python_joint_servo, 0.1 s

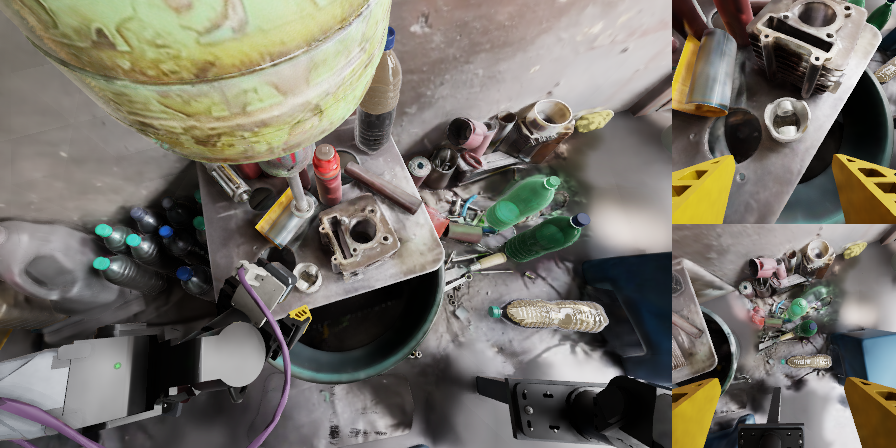R joints -12 77 97 -83 -5 -11, 274 -403 312, 46 0 -89, 0 -100 0, 93. L joints -77 73 25 -4 -29 -32, 143 102 65, 60 -42 -68, -57 -82 0, 72. Camera 71 -5 542, 38 5 -92, 5 -100 -4
right.servo_j([-0.214, 1.342, 1.695, -1.451, -0.094, -0.187])
right.gripper.move(0.093)
left.servo_j([-1.341, 1.269, 0.430, -0.064, -0.510, -0.559])
left.gripper.move(0.072)

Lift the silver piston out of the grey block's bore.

left.servo_j([-1.336, 1.274, 0.425, -0.052, -0.527, -0.548])
